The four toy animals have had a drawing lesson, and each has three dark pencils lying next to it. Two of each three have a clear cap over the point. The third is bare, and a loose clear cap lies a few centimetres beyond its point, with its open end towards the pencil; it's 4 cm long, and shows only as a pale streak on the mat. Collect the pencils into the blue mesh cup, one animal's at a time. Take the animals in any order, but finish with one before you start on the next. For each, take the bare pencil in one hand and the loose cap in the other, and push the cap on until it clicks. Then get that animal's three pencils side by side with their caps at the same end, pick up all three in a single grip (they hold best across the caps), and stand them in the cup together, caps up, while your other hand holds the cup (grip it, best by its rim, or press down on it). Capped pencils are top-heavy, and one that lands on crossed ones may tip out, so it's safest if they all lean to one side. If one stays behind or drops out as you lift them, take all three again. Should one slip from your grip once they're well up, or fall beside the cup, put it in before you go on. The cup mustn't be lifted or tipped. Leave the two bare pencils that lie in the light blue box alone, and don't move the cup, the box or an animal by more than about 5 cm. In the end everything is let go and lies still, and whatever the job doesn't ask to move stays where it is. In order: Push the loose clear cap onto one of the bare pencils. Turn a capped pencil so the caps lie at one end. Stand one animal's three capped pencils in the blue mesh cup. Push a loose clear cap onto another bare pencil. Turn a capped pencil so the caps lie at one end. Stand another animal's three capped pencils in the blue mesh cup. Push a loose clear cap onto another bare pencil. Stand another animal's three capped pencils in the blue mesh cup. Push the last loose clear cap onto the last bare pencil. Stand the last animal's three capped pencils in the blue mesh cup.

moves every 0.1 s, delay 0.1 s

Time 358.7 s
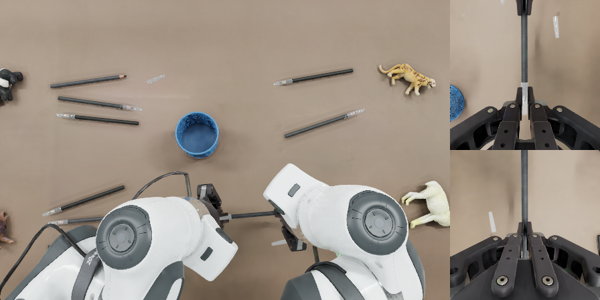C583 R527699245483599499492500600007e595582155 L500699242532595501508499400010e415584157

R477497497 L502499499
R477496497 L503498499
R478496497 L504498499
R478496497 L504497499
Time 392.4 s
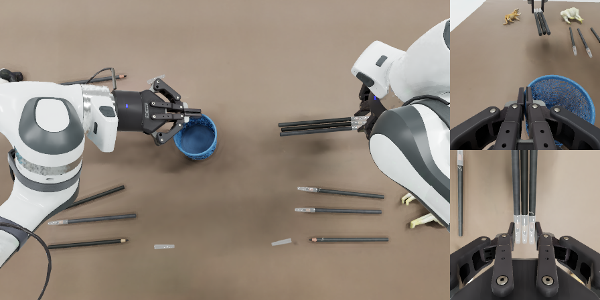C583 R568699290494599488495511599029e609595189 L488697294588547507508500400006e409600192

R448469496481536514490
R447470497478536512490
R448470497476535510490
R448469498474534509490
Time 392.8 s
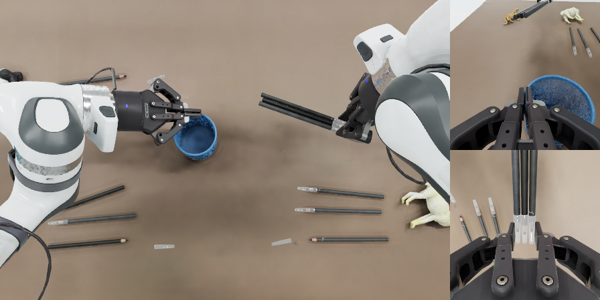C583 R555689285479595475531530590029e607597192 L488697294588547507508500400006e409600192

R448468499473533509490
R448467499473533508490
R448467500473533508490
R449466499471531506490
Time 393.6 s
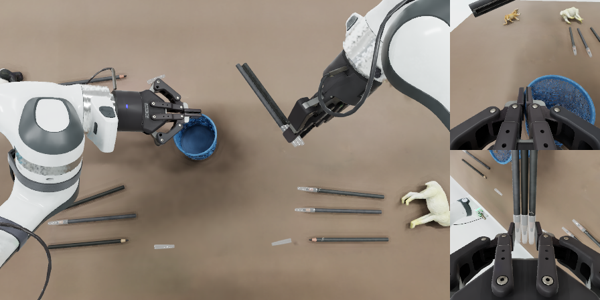C583 R527670278451572450573565523029e604606203 L488697294588547507508500400006e409600192

R450465499465525502490
R452464499464522500490
R453463498463520498490
R453462498462517497490
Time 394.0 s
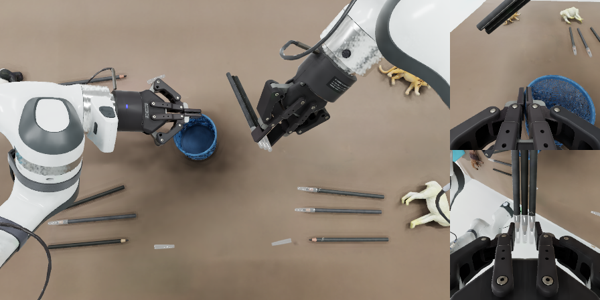C583 R513661275440555441576561479029e601612208 L488697294588547507508500400006e409600192

R452462499462516497490
R455466500461515497490
R458470500461515498490
R464483500468512500490
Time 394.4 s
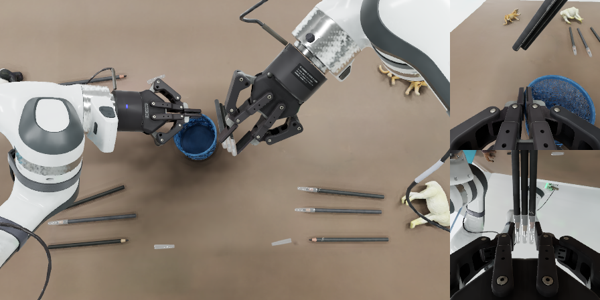C583 R499652272434536435575539446029e597618211 L488697294588547507508500400006e409600192

R468495499476510501490
R476504501486507503490
R482508502492505504490
R489503504495504505490
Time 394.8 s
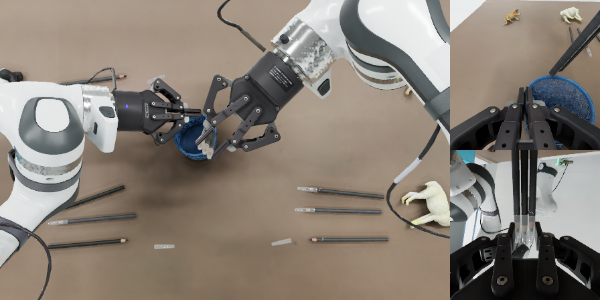C583 R492653270430525433572522434029e596621213 L488697294588547507508500400006e409600192

R492497506497504505490
R494493507498504505490
R494492507498504505490
R494492507498504505490
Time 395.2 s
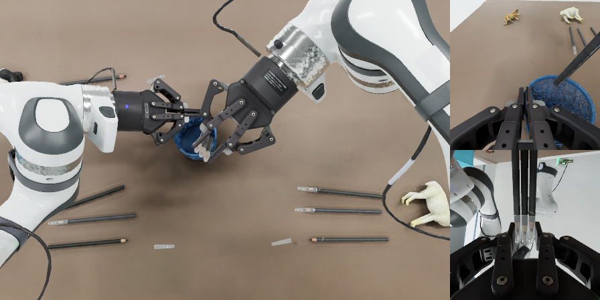C583 R491655269430524432572520433029e595621213 L488697294588547507508500400006e409600192

R494492507498504505490
R496494506499503504490
R499497503499502503490
R501499502
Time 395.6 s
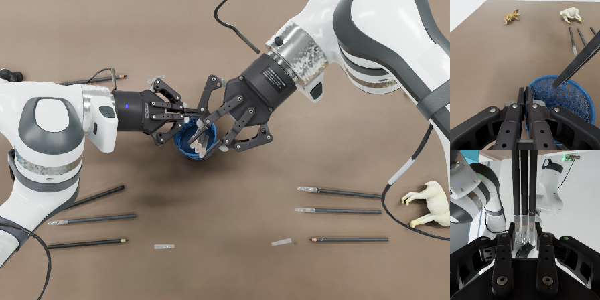C583 R489653271428521434569521431029e595621213 L488697294588547507508500400006e409600192

hold
hold
hold
hold
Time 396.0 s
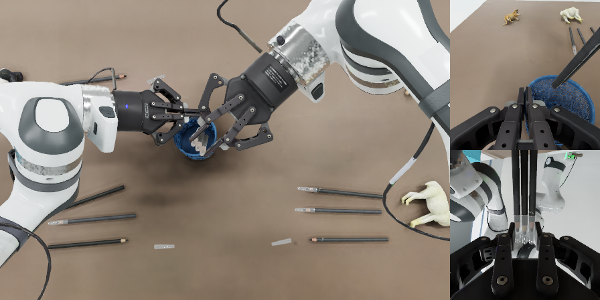C583 R489653271427519435568521430029e596621213 L488697294588547507508500400006e409600192

hold
hold
hold
hold
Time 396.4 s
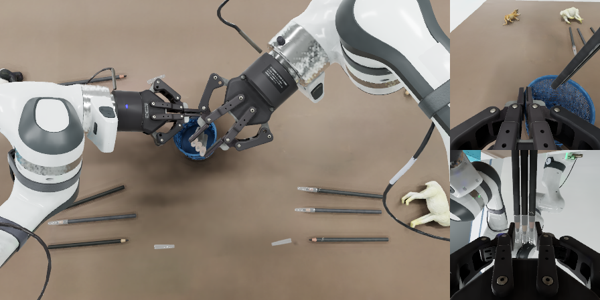C583 R489653271427519434568522430029e596621213 L488697294588547507508500400006e409600192

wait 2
R500508501
R499515502
R498529505
R498540507
R498549508
R497551508
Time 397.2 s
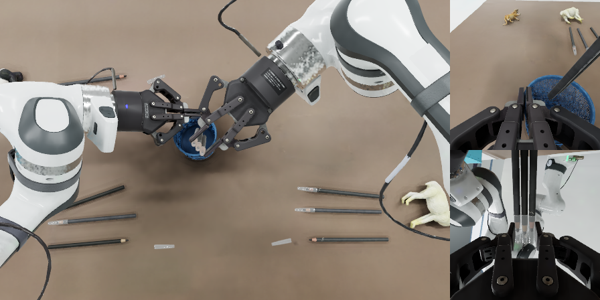C583 R489659272426517435567523430029e596624215 L488697294588547507508500400006e409600192

R497541506502499498490
R497536505503498497490
R497531506504498496490
R498527506504498496490
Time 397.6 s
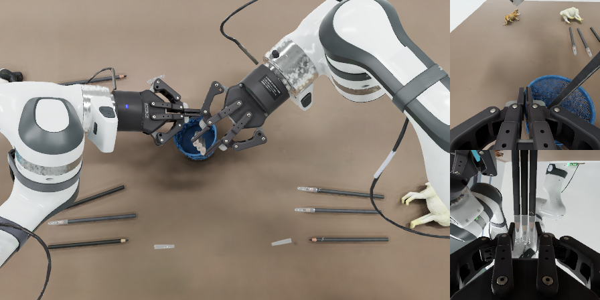C583 R489669273425514435566522428029e596629217 L488697294588547507508500400006e409600192

R498525507504498496490
R498524506504498496490
R498523506504498496490
R498519505504498496490
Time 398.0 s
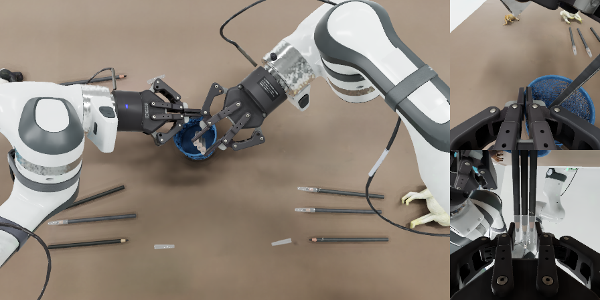C583 R489674274425514435566522428029e595632218 L488697294588547507508500400006e409600192

R498518505504497496490
R499518505504497496490
R499519505504497496490
R499520504504497496490
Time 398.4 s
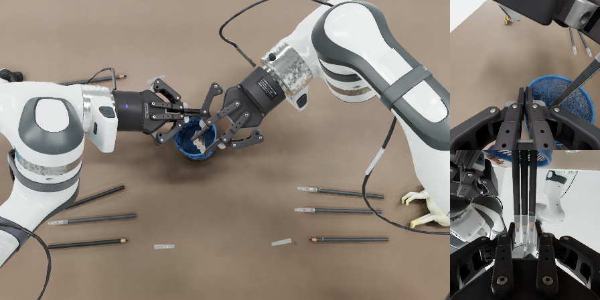C583 R488676275425514435566523428029e594633219 L488697294588547507508500400006e409600192

R500518503504497496490
R500515502504497496490
R500512502504497496490
R500511502504497496490
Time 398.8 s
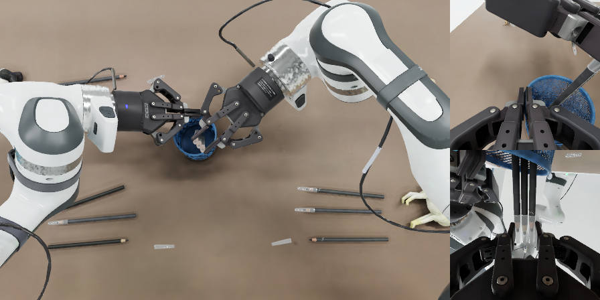C583 R488679275425514435566523428029e594635220 L488697294588547507508500400006e409600192

R500510501504497496490
R500511501503497496490
R500508501503498497490
R500508502502499497490
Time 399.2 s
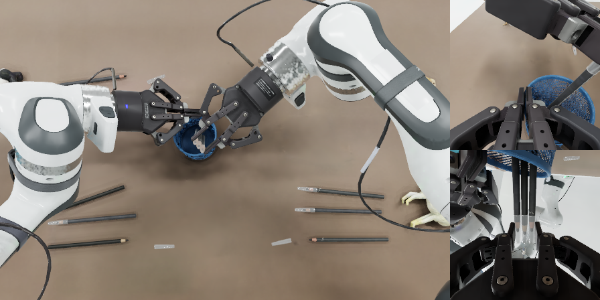C583 R488679275426516435567523430029e593636220 L488697294588547507508500400006e409600192

R501508503
R502507503
R502507503
R501503501499501498521
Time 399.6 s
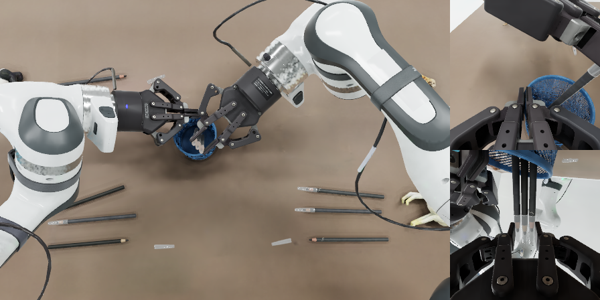C583 R488680275427518434569524431029e592636220 L488697294588547507508500400006e409600192

R500499499500501498521
R500499500500501498521
R500498500499501498515
R499495499
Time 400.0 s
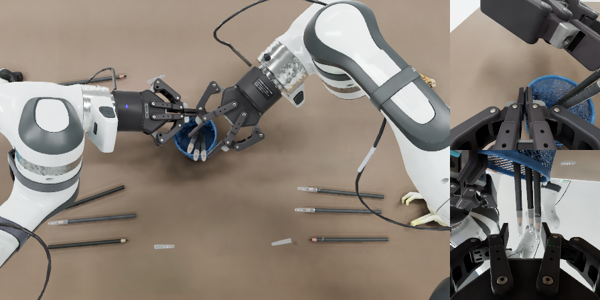C583 R488681275427519434569524431047e592637220 L488697294588547507508500400006e409600192

R499494499
R498494499
R498494499
R498494499
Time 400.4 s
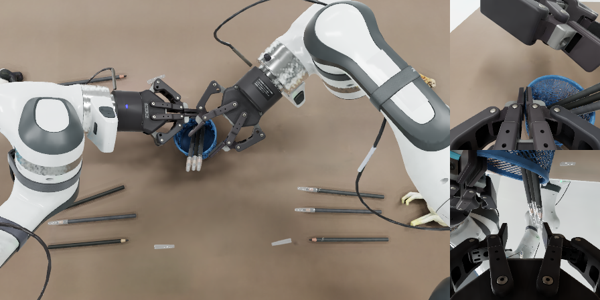C583 R488681275428520434569523431050e592637220 L488697294588547507508500400006e409600192

R499494499
R499494499
R499494499
R500495499
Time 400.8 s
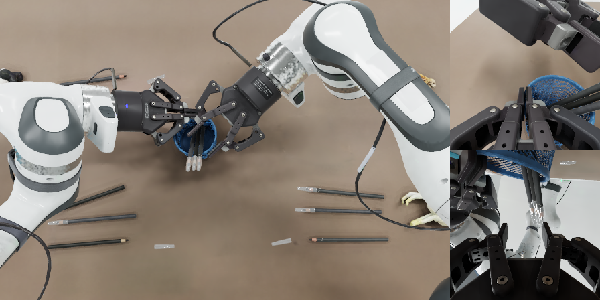C583 R488681275427520434569522431050e592636220 L488697294588547507508500400006e409600192

R501497499
R501498499
hold
hold
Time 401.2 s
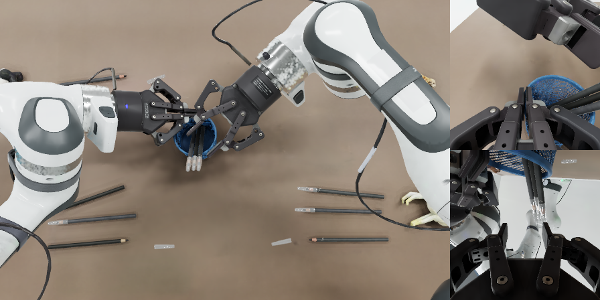C583 R487680275427520434569522431050e592636219 L488697294588547507508500400006e409600192

hold
hold
hold
hold
hold
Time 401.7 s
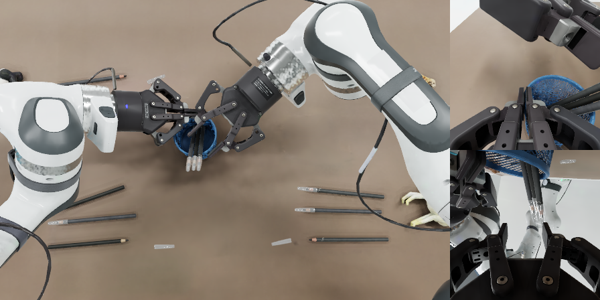C583 R488680275427520434569522431050e592636219 L488697294588547507508500400006e409600192

hold
hold
hold
hold
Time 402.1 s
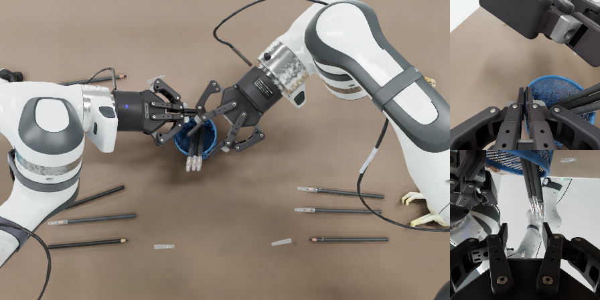C583 R488679275427519434568522430050e592635219 L488697294588547507508500400006e409600192

hold
R505497505 L500501501500499500526
R510492510 L500501501500499500526
R522484518 L500501501500500500526
R532477524 L501498502500500499516
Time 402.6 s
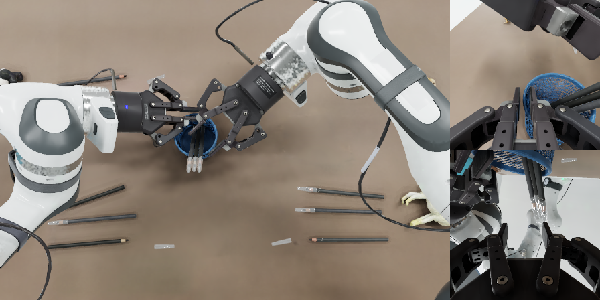C583 R488679276427519435568522430050e593635219 L488698294588548507508500400015e409600193

R533481520509496503500 L502491502
R529489513517493506500 L502485502
R522503501528490508500 L501478502
R518513491535487509500 L500471502
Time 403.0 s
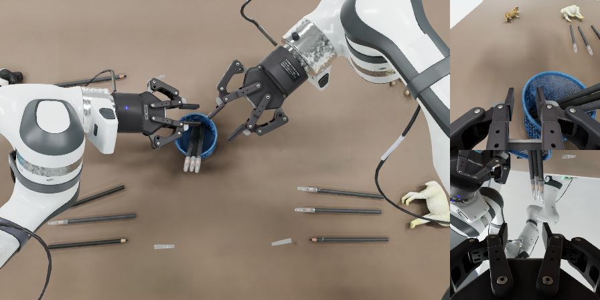C583 R498671282426521436567533433050e596634219 L488699293588548507508500400031e409600193

R517516484539486509500 L493462504499500501500
R518517481541487508500 L487454504
R521518478541486507500 L481460508495498512500
R524518476540484506500 L477470512491497522500
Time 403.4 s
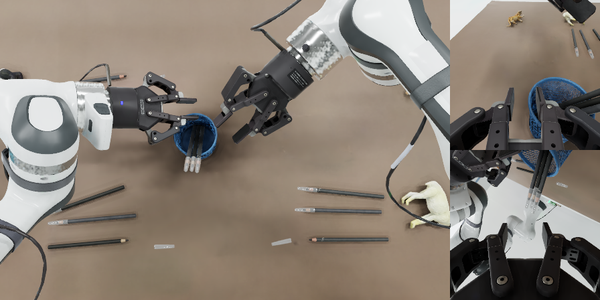C583 R500674279429534439566563459050e597627216 L486693295587548509509501400031e409599191

R525517475539481506500 L475479519489495530500
R524517475539480506500 L477484525489493533500
R523517477539479506500 L478488530490491535500
R522516478539478506500 L478492533490489537500
